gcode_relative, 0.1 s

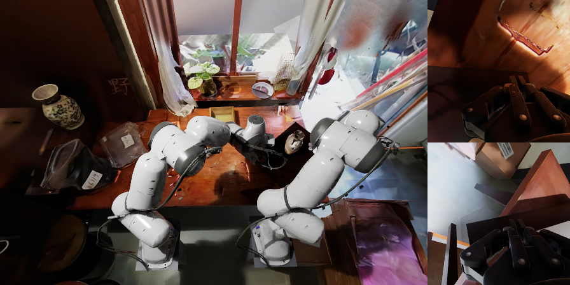R 343 -649 75, -21 33 -92, -56 73 39, 11. L 373 -247 77, -10 -16 -98, 77 61 -17, 10. Camera -198 0 1203, 52 0 -85, -2 -100 -1

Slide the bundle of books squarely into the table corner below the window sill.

T1 G91 G1 X1.4 Y0.8 Z0.2 A0.1 B-0.1 C-0.4 S10.5
T2 G91 G1 X4.1 Y0.5 Z0.3 A0.3 B-0.5 C-0.4 S10.4
